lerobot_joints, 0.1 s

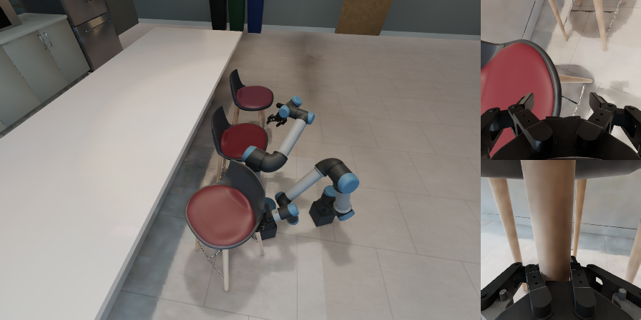R joints -85 -71 115 -200 -101 6, -146 423 449, 11 91 -40, 99 -13 -2, 15. L joints -230 -87 66 -63 -59 -47, 502 68 674, 34 40 -85, 1 -90 -43, 85. Camera -834 661 1746, 68 -17 -71, -25 -97 0
{"right_j1.pos": -84.9, "right_j2.pos": -70.7, "right_j3.pos": 115.0, "right_j4.pos": -200.1, "right_j5.pos": -100.9, "right_j6.pos": 6.3, "right_grip.pos": 17, "left_j1.pos": -229.6, "left_j2.pos": -87.0, "left_j3.pos": 65.6, "left_j4.pos": -62.6, "left_j5.pos": -58.6, "left_j6.pos": -47.1, "left_grip.pos": 100}

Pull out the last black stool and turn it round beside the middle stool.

{"right_j1.pos": -86.1, "right_j2.pos": -71.1, "right_j3.pos": 115.7, "right_j4.pos": -200.1, "right_j5.pos": -100.3, "right_j6.pos": 5.8, "right_grip.pos": 17, "left_j1.pos": -229.6, "left_j2.pos": -87.0, "left_j3.pos": 65.6, "left_j4.pos": -62.6, "left_j5.pos": -58.6, "left_j6.pos": -47.1, "left_grip.pos": 100}
